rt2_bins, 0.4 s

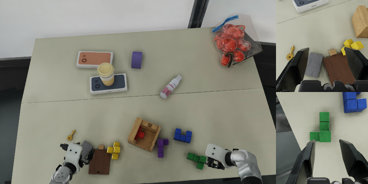R 226 -267 76, 16 50 -85, 95 -31 -1, 38. L 249 217 127, 78 -29 -56, -35 -94 -1, 60. Camera 48 -8 1058, 43 3 -90, 3 -100 -2

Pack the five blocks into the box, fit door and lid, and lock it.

0 130 133 118 128 128 128 138 128 128 128 128 128 128 68
